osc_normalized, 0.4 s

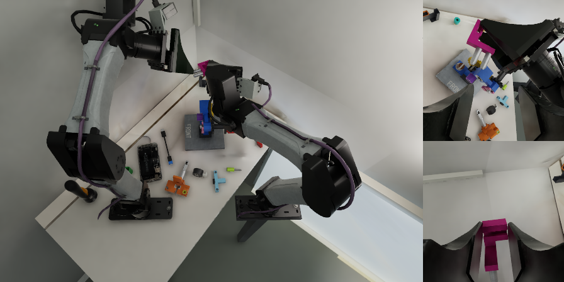R 367 -30 255, 97 -8 -25, -25 -2 -97, 32. L 310 54 318, 34 -78 -53, -62 -61 50, 58. Camera -192 -8 837, 47 -2 -88, -2 -100 1

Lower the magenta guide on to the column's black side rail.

[-0.002, 0.003, 0.000, 0.007, 0.004, 0.003, 0.60, 0.056, -0.030, -0.045, 0.113, -0.239, -0.237, -0.34]
